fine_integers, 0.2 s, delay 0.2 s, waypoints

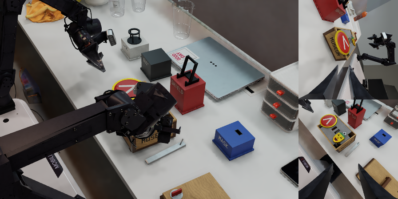R 249 -216 201, 47 47 -75, 70 -71 -2, 60. L 319 179 123, 5 -94 -34, -35 -34 87, 27. Camera -118 -784 890, 41 63 -66, 84 -55 0
24941,-21595,20145,-25015,-10124,-9414,5992,31911,17915,12258,19070,-3060,2889,2714

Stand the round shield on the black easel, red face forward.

22444,-27609,19945,-25057,-6143,-13483,5981,34493,14555,9658,17081,-587,-69,2660
